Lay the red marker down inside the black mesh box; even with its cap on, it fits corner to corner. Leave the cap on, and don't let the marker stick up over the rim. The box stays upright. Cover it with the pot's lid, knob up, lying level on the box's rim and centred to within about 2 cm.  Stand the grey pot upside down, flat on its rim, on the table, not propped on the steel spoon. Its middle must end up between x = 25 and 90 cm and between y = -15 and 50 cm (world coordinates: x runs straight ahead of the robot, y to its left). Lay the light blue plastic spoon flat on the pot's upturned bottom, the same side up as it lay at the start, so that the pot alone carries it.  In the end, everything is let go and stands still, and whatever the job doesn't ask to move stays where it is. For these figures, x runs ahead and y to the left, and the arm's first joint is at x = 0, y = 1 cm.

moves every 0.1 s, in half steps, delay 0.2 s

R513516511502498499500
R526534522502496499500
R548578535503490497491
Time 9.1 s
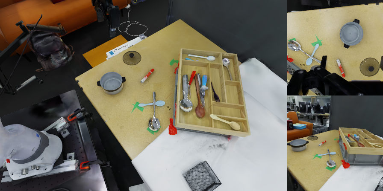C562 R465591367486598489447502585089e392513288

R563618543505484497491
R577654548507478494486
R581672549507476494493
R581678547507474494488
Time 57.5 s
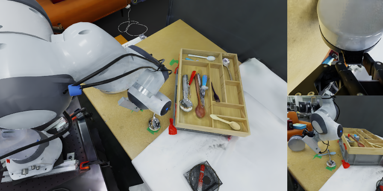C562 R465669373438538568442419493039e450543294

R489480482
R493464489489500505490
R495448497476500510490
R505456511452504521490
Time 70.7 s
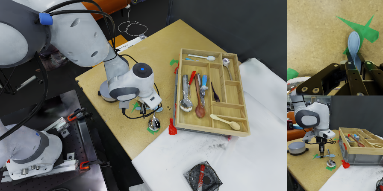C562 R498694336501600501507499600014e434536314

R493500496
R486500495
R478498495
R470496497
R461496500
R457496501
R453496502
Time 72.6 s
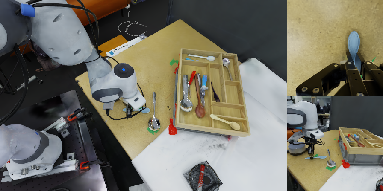C562 R480694334499600499506501600013e428532314

R503496512
R503496512
R504496509
R506496507
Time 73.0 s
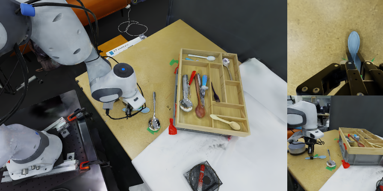C562 R480694335499600499506501600013e428532314

R507496504
R509496504
R509496504
R509496502
R507498502
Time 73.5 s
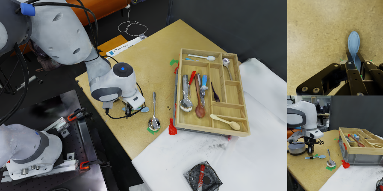C562 R480694336499600499506501600013e428532314

R504498499
hold
hold
hold
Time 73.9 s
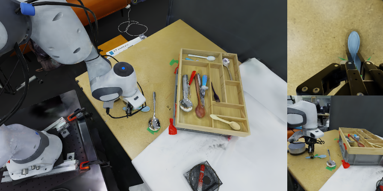C562 R481694336500600500506500600013e427531314

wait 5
R491488490
R479474485
R474438486
R468404490
R448374516
R425356538
R393380574
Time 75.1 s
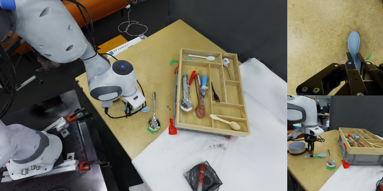C562 R480685334499600499507501600013e421526309

R373410598
R354450605
R346478600
R363508592
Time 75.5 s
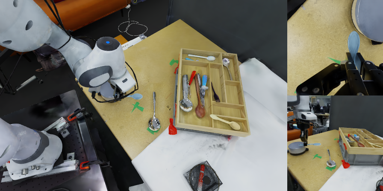C562 R465669348499600500507500600013e407518301

R384524584
R430536556
R466546529
R492550510
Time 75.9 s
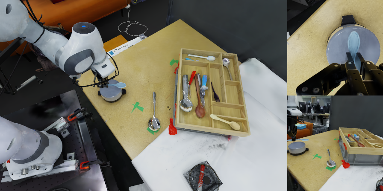C562 R446670361498600500506501600013e402517302

R501550504
R498540501
R496530499
R496520501
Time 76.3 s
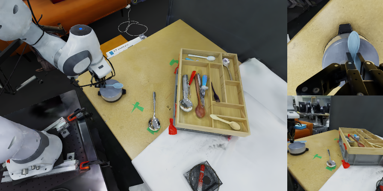C562 R445675361499600499508501600013e403518306

R497514503
R497510505
R497510505
R497510503
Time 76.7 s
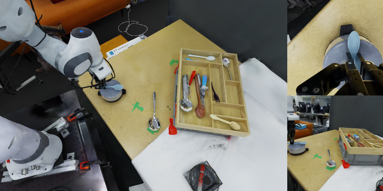C562 R444676361499600499508501600013e404519308

R498508501
R502504499
hold
hold
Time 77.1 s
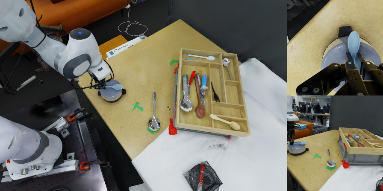C562 R444678361499600499507501600013e404520309

hold
hold
hold
hold
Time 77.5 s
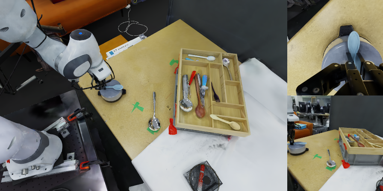C562 R444678361500600500506501600013e404520309

R499498502502500499528
R501498502502500499528
R500498500500500500528
R499498498500500500518
R493478487500500500508
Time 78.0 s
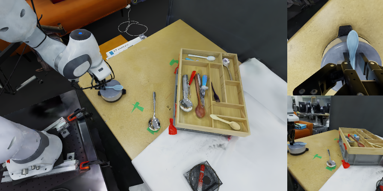C562 R444678361500600500506500600033e404520309

R485458475
R483424474
R485396473
R489376480
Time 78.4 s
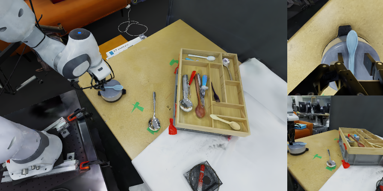C562 R444675361500600500505500600041e402518304

R493370487
R501392496
R507416502
R508452500496506499500
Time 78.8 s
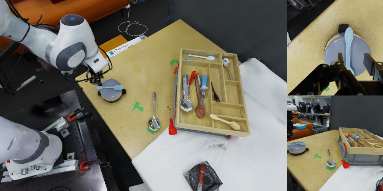C562 R443659361499600501504499600041e397514291

R508476498496506499500
R507494494494506500500
R504498493494504500500
R504500493494504500500
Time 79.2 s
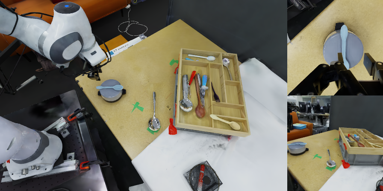C562 R443653362499600503504497600041e394513284

R505498495493504498500
R505498497496504499500
R504498499
hold
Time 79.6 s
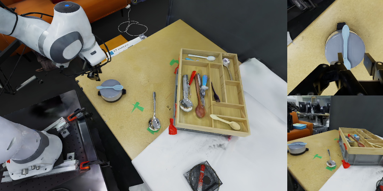C562 R444653361500600501506499600041e394513284

hold
hold
R499502502
R497502503
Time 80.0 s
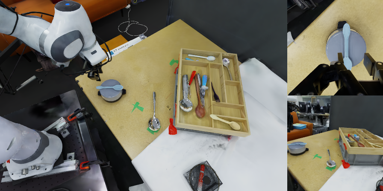C562 R444652361500600500506500600041e394513284

R499502502
hold
hold
hold
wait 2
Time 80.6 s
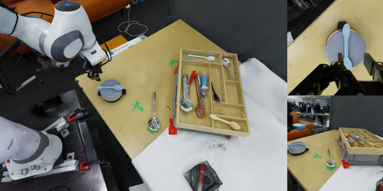C562 R444652361499600500506500600041e394513284

hold
hold
hold
hold
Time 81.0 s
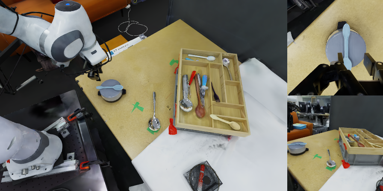C562 R444652361499600500506500600041e394513284

hold
hold
hold
hold
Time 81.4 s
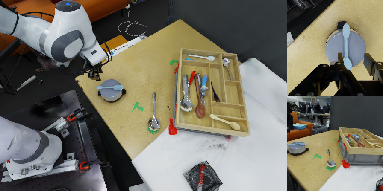C562 R444652361499600500506500600041e394513284

hold
hold
hold
hold
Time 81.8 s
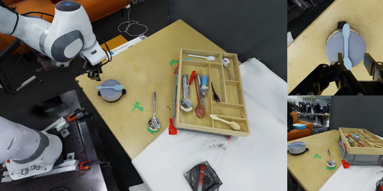C562 R444652361499600500506500600041e394513284

done
